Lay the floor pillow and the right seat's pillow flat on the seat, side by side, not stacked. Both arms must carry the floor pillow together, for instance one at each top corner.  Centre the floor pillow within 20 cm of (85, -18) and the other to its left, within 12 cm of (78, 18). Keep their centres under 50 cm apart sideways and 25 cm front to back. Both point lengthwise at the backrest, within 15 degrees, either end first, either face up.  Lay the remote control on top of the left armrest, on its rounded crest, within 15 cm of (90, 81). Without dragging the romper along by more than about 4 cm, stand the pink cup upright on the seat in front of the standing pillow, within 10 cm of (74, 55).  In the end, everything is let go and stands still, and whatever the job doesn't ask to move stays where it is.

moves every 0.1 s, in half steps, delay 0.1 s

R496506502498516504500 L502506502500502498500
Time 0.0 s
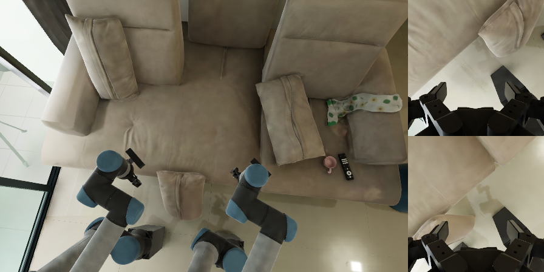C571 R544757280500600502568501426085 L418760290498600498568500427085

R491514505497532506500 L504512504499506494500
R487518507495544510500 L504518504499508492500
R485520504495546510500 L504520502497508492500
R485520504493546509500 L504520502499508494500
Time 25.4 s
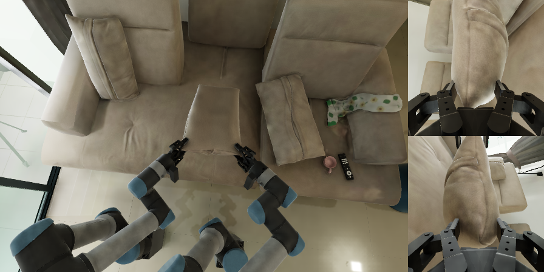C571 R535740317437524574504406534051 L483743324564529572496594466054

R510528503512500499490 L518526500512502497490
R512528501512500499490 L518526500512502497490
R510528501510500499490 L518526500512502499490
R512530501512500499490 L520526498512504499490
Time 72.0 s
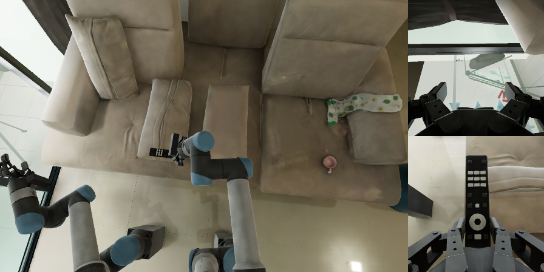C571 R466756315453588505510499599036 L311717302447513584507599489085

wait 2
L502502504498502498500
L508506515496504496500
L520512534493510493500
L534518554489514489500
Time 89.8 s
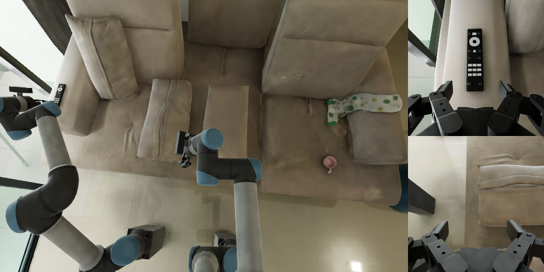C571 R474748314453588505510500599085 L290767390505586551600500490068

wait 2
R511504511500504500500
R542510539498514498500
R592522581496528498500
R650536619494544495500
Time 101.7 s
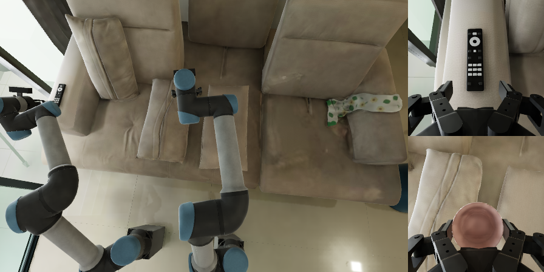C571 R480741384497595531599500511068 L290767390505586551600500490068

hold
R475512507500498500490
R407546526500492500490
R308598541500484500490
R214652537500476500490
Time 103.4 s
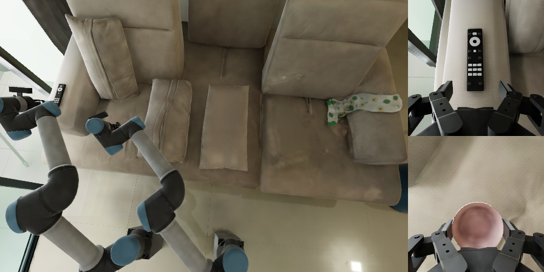C571 R363811366486595528590500544068 L290767390505586551600500490068

R500508500
R500506500
R500506500
hold
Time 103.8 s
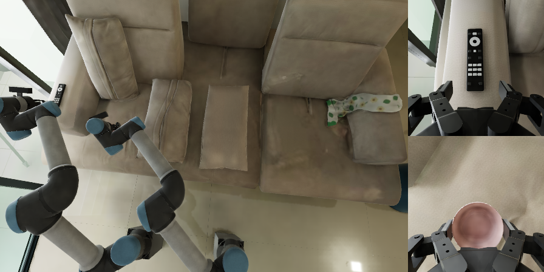C571 R363812366486595528590500544068 L290767390505586551600500490068

hold
R502504500
hold
hold
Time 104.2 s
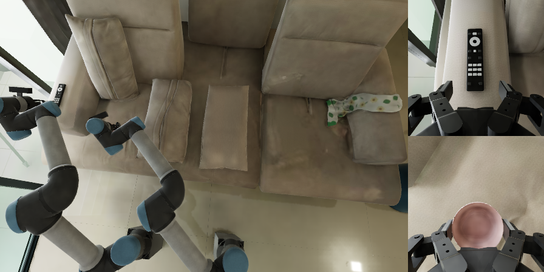C571 R363812365486595528590500544068 L290767390505586551600500490068

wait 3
R500510504
R497522508
R495532510
R495532510
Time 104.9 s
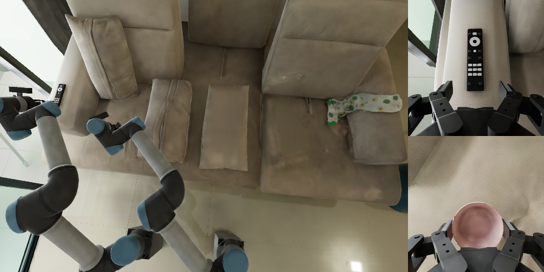C571 R362815366486595528590500544068 L290767390505586551600500490068

R497534510
R497534512
R497534512
R497534512
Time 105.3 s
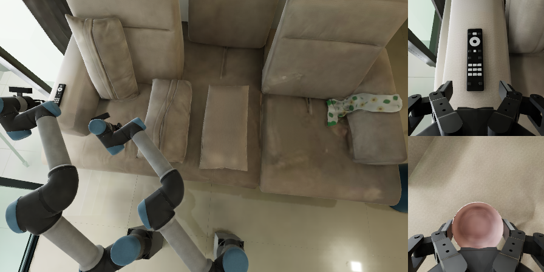C571 R362820368486595528590500544068 L290767390505586551600500490068

R497534510
R497524508
R499518506
R500516504
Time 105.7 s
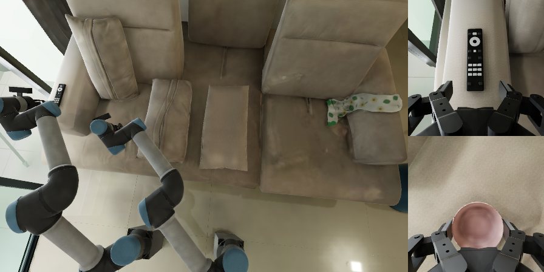C571 R361824369486595528590500544068 L290767390505586551600500490068

R500516504
R500512504
R502508502500498498517
R502506500500498498517
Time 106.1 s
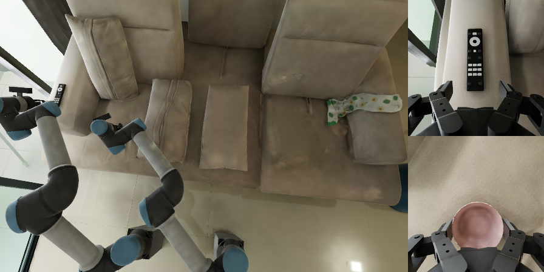C571 R361826370486595528590500544068 L290767390505586551600500490068

R502504500500500500517
R500504500498500500514
hold
hold
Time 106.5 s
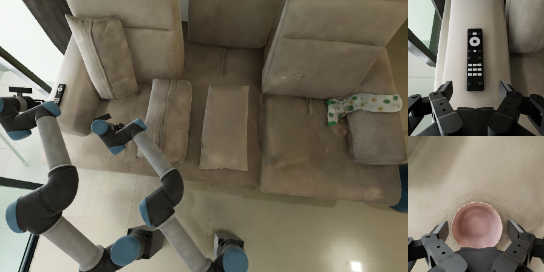C571 R361826370486595527590500545085 L290767390505586551600500490068

hold
hold
hold
hold
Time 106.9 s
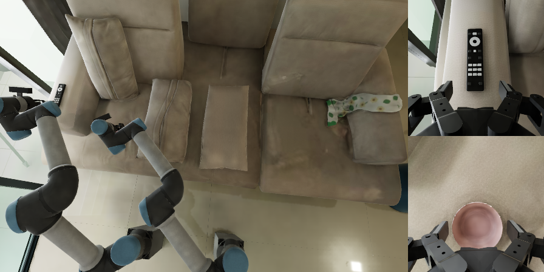C571 R361827370487595527590500545085 L290767390505586551600500490068

hold
R502488496
R505478494
R505468490
R503466492
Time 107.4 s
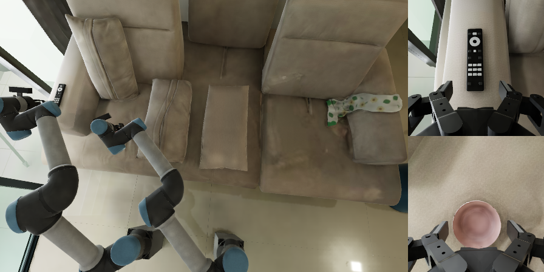C571 R362824369487595527590500545085 L290767390505586551600500490068

R503466490
R503466490
R503464488
R501464490
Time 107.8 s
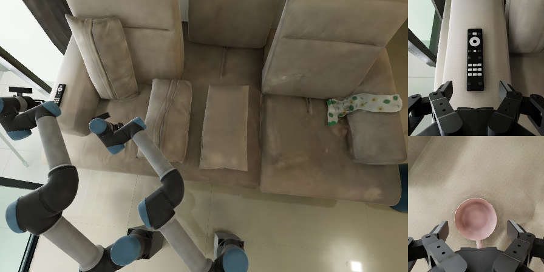C571 R363819368487595527590500544085 L290767390505586551600500490068

R503464488
R504466486
R504466482
R502466484
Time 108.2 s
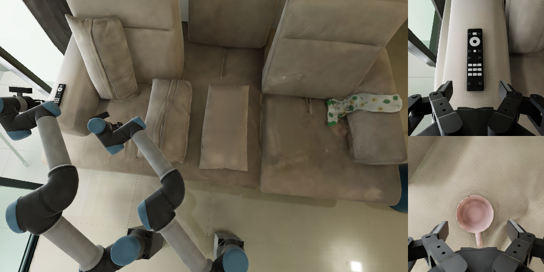C571 R364814366487595527590500544085 L290767390505586551600500490068

R504466484
R504466486
R504466484
R502466484
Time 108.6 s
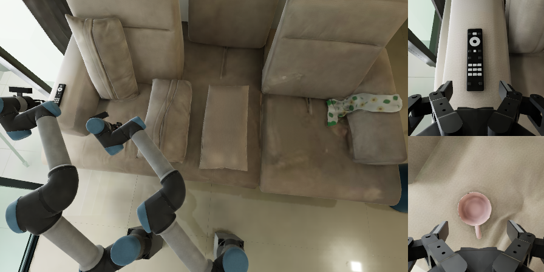C571 R365809364487595527590500544085 L290767390505586551600500490068

R501478488
R499488494
R496494496
R496494496
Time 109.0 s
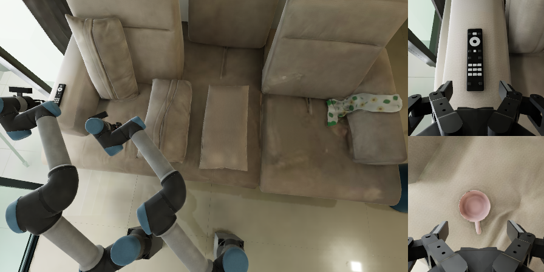C571 R366806363487595527590500544085 L290767390505586551600500490068

R496494498
R496494498
R496496498
hold
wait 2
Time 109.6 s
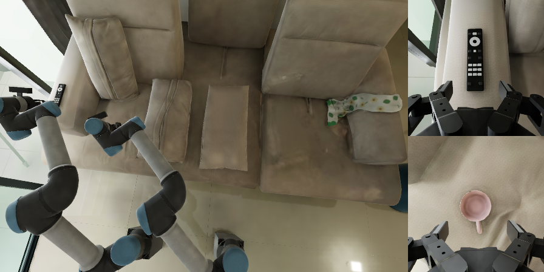C571 R365806362487595527590500544085 L290767390505586551600500490068

hold
hold
hold
hold
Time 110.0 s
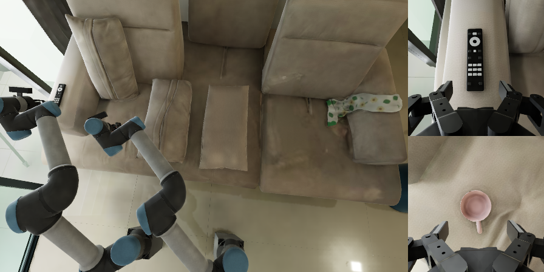C571 R365806362487595527590500544085 L290767390505586551600500490068

hold
hold
hold
hold
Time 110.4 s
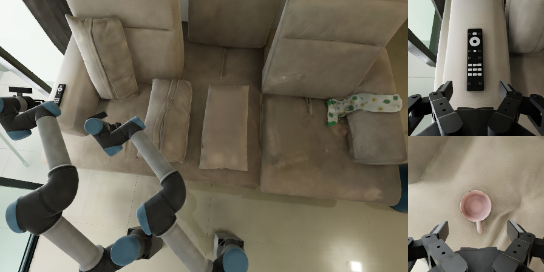C571 R365806362487595527590500544085 L290767390505586551600500490068

hold
hold
hold
hold
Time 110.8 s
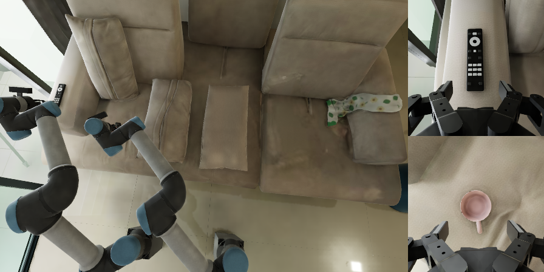C571 R365806362487595527590500544085 L290767390505586551600500490068

done
